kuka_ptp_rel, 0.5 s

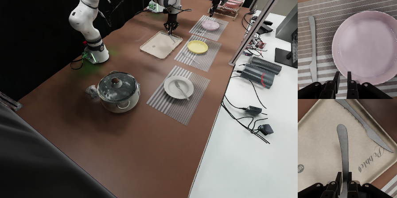R joints 21 34 34 -104 -25 131 -66, 405 -23 106, 1 -2 -100, 75 66 0, 14. L joints 13 27 -14 -113 13 139 2, 618 546 86, 2 4 -100, -19 -98 -4, 18. Camera 825 -1094 762, -28 47 -84, 86 52 0

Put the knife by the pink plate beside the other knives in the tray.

R: PTP_REL {A1 5.46, A2 5.96, A3 0.81, A4 5.71, A5 -3.66, A6 -1.29, A7 -5.58}
R: GRIP(0.0)
L: PTP_REL {A1 2.79, A2 6.00, A3 1.04, A4 9.05, A5 0.22, A6 -3.21, A7 5.52}
L: GRIP(17.4)
